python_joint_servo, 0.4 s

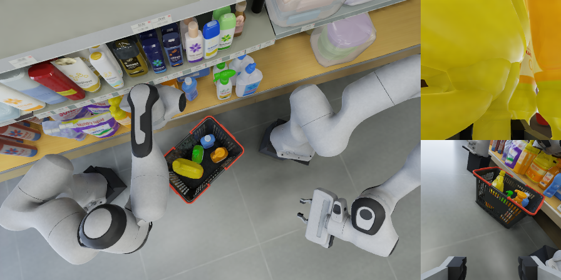R joints 44 -46 94 -154 12 120 139, -297 -390 165, 47 57 -67, 88 -36 31, 45. L joints 102 -71 -102 -133 1 122 116, 358 174 216, 58 77 -27, -80 59 -5, 30. Camera -106 -70 1062, 18 -5 -98, -25 -97 0
right.servo_j([0.764, -0.807, 1.637, -2.686, 0.202, 2.093, 2.419])
right.gripper.move(0.045)
left.servo_j([1.782, -1.242, -1.789, -2.319, 0.012, 2.138, 2.023])
left.gripper.move(0.030)

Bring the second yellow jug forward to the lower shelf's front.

left.servo_j([1.646, -1.214, -1.766, -2.336, 0.004, 2.026, 2.006])
left.gripper.move(0.000)
